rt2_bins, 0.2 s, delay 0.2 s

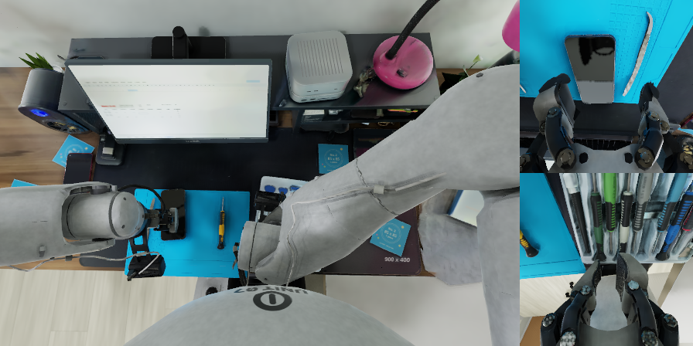R 162 -3 60, -1 0 -100, -12 -99 0, 19. L 223 278 56, 0 -1 -100, -9 100 -1, 80. Camera 185 9 757, 23 2 -97, 1 -100 -2

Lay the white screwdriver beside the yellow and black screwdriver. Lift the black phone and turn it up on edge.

0 127 124 128 128 128 127 216 129 124 129 129 127 130 85
